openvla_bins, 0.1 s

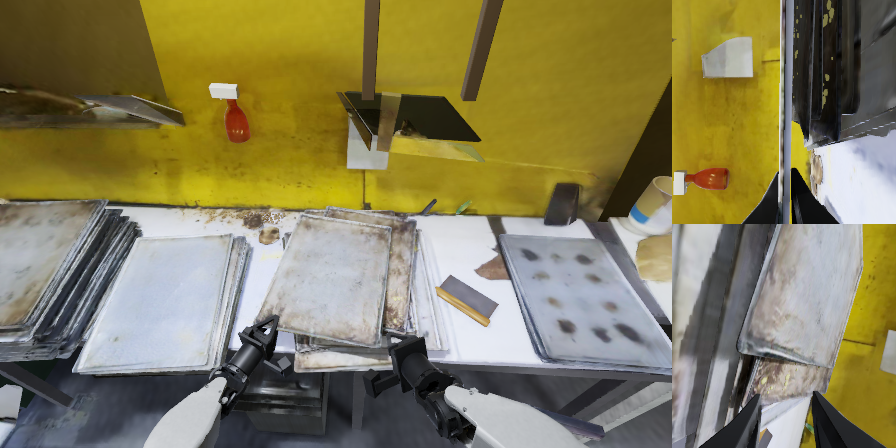R 126 262 735, -30 -18 93, -21 -94 -25, 31. L -153 243 838, 47 -61 64, 1 73 68, 6. Base. Camera 858, -2 -71 -70

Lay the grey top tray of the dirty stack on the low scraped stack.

132 127 125 133 132 133 91 128 126 124 129 127 126 0 128 128 128
